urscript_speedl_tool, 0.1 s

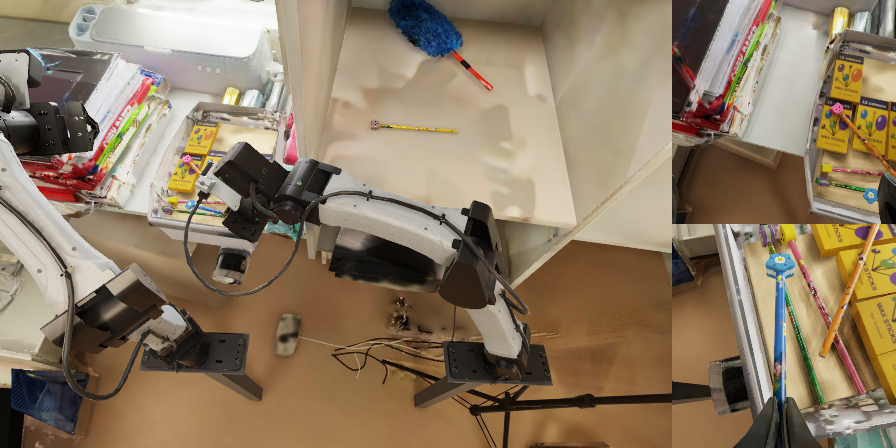R -179 620 375, -58 75 31, 38 -8 92, 5. L -412 441 413, -8 71 70, 99 0 11, 98. Camera 825, 1 87 50, 100 -2 0

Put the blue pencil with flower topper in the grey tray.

speedl(in_tool([0.034, 0.035, 0.077, -0.09, 0.08, 0.17]), a=5) # right
rq_move(255) # right
speedl(in_tool([0.000, 0.000, 0.000, 0.00, 0.00, 0.00]), a=5) # left
rq_move(0) # left
